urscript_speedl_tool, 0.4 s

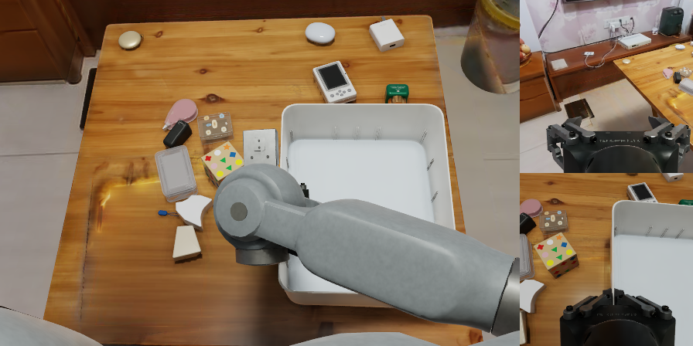R -20 793 414, 8 86 50, 100 -8 -3, 3. L -655 618 343, 35 56 75, 90 1 -43, 102. Camera 863, -6 86 50, 100 7 0

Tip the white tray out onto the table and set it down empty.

speedl(in_tool([-0.011, -0.002, 0.021, 0.00, 0.00, 0.00]), a=5) # right
rq_move(255) # right
speedl(in_tool([0.000, 0.000, 0.000, 0.00, 0.00, 0.00]), a=5) # left
rq_move(0) # left
